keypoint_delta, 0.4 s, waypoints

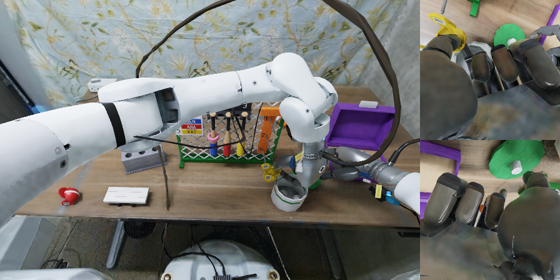R 335 568 401, -46 87 17, -33 1 -94, 36, tips -55 -137 236, -54 -184 237, -22 -139 139, -2 -145 134, 13 -153 126. L 188 522 365, -35 70 62, 81 56 -17, 0, tips -45 165 212, -47 176 213, -21 151 135, -3 156 125, 14 163 110. Camera 630, -2 73 69, 100 2 0

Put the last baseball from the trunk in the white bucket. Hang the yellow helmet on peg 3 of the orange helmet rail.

R500500500502500504499500496t501499500i500501500 L501501511499499500499499500t500500500i500500500r500500500
